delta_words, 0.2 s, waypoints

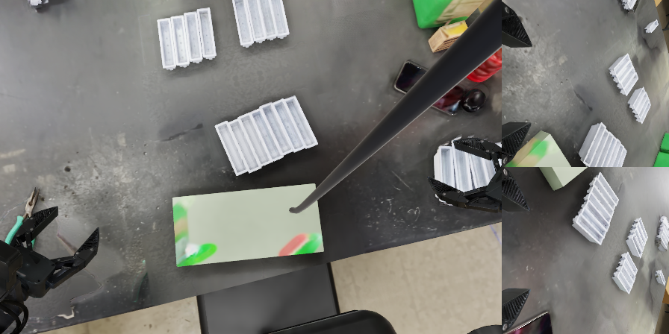R 385 806 162, -59 64 49, 62 -3 79, 88. L -341 806 44, 32 64 70, 89 4 -45, 87. Camera 993, 0 98 18, 100 0 0

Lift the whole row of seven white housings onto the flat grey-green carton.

R left 38 down 19 away 27 tipnear 1 ccw 11 tipright 3 close 11 L right 47 down 17 away 27 tipnear 2 cw 7 tipleft 2 close 9
